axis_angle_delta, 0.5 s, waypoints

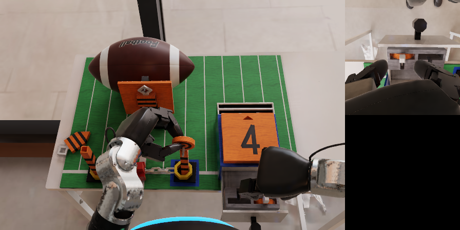R 214 -161 94, 0 0 -100, 4 100 0, 39, tips -14 60 129, -15 107 127, -48 44 59. L 304 10 156, -9 -76 -65, 99 -14 2, 9, tips 6 79 121, 8 95 127, 47 44 55. Camera 3 -6 757, 52 3 -85, -3 -100 -5

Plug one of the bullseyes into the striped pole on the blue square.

right position: 0.0 0.0 0.0; rotation: 0.11 0.66 -0.74 0.7; gripper: 3.7; thumb: 0.0 0.1 0.0; index: 0.0 -0.1 0.0; middle: 0.0 0.0 0.0
left gripper: 4.3; thumb: 0.3 -1.2 0.3; index: 0.3 1.1 0.4
